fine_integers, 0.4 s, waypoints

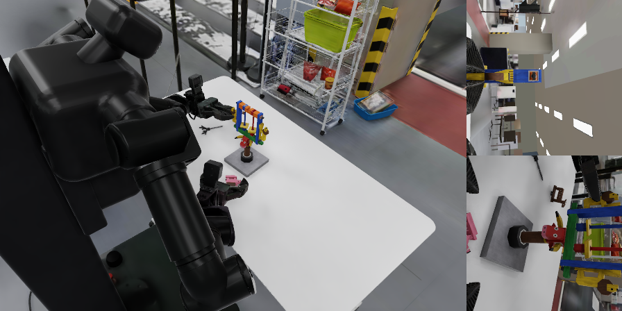R 331 -54 76, 82 48 -31, 51 -86 0, 94. L 451 101 177, 11 -96 25, -99 -12 -1, 8. Camera -163 -689 924, 45 57 -69, 79 -61 1
33118,-5373,7617,-22399,-6098,-16251,9360,45143,10062,17668,10907,-9865,14214,765

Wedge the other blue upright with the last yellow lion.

33122,-5377,7608,-22394,-6090,-16251,9358,45079,10116,16892,11035,-9802,14117,0
